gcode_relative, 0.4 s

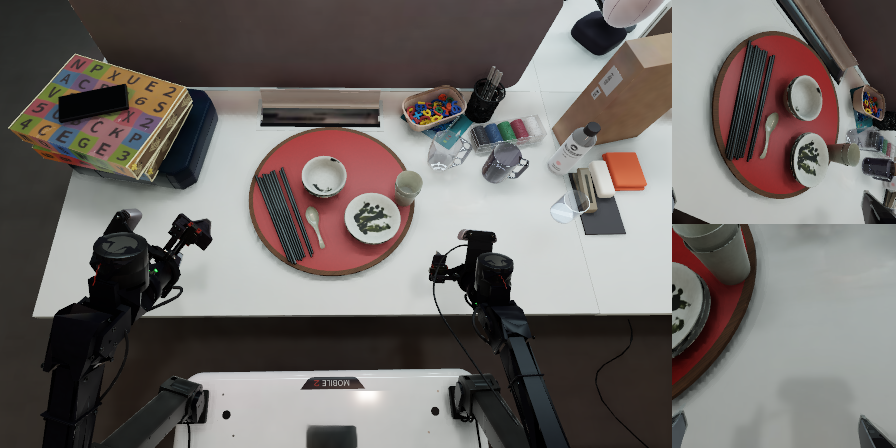R 295 -285 152, 74 6 -67, -5 -99 -13, 83. L 255 231 370, 74 -20 -64, 40 -64 66, 87. Camera 3 1 1024, 39 -2 -92, -2 -100 1

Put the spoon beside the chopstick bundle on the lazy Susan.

M2
